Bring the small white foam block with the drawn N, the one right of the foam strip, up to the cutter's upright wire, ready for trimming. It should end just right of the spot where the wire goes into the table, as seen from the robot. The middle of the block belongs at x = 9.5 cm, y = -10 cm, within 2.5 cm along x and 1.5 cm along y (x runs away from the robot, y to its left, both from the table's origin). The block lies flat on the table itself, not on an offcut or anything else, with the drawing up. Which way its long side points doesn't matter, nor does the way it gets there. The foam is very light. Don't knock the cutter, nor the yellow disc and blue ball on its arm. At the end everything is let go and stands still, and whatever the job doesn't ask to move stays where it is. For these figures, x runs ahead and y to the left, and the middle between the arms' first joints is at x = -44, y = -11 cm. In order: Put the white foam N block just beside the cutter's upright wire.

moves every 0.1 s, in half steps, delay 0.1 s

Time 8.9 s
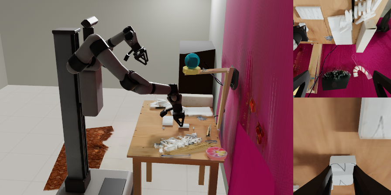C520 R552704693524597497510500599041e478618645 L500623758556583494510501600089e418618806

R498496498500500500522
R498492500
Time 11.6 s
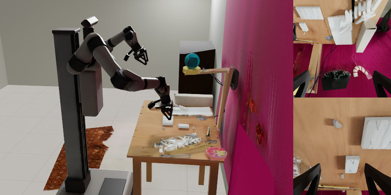C520 R534689688524597498510500600063e469609624 L500623758556583494510501600089e418618806

hold
hold
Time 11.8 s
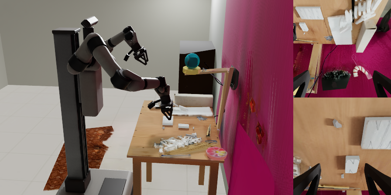C520 R534689688524597498510500600063e469609624 L500623758556583494510501600089e418618806

done
